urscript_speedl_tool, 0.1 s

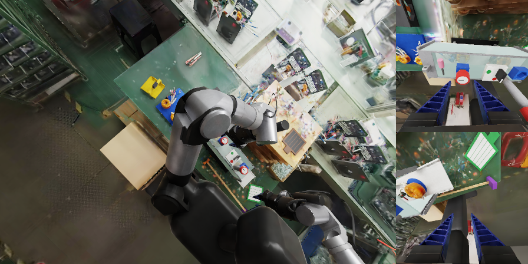R 436 805 -283, -25 96 -9, 35 1 -94, 44. L 266 762 37, -13 99 -11, 70 1 -72, 58. Camera 1058, 15 98 10, 99 -16 0

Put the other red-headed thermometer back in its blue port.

speedl(in_tool([-0.055, -0.192, -0.161, 0.13, -0.05, 0.35]), a=5) # right
rq_move(145) # right
speedl(in_tool([0.099, -0.150, -0.160, -0.01, 0.06, 0.01]), a=5) # left
rq_move(112) # left
